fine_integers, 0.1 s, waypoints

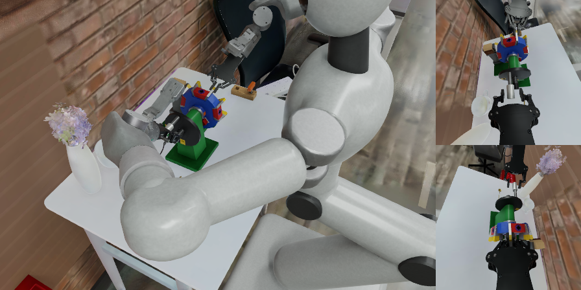R 386 -118 221, 27 71 -65, 92 1 40, 7. L 421 101 209, 17 -71 -68, -97 0 -24, 43. Camera -76 710 983, 32 -60 -73, -88 -47 0
38553,-11761,22149,-16894,-20219,-11464,676,42076,10125,20933,17285,-19099,9776,4323

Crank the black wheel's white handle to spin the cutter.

38569,-11698,22166,-16910,-20320,-11351,0,42413,10035,20712,17345,-19053,9792,4440
